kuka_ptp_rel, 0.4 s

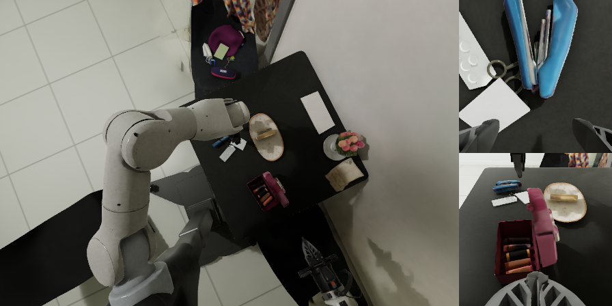R joints -52 -53 65 -80 14 16 84, 455 -98 206, 0 87 -50, 100 0 0, 0. L joints -36 -45 85 -83 52 -42 5, 404 410 82, 2 0 -100, 7 100 0, 57. Camera 316 275 940, 4 6 -100, 91 -42 1

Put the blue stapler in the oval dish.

L: PTP_REL {A1 -2.57, A2 1.60, A3 2.06, A4 -2.77, A5 0.25, A6 0.40, A7 -1.44}
L: GRIP(58.3)
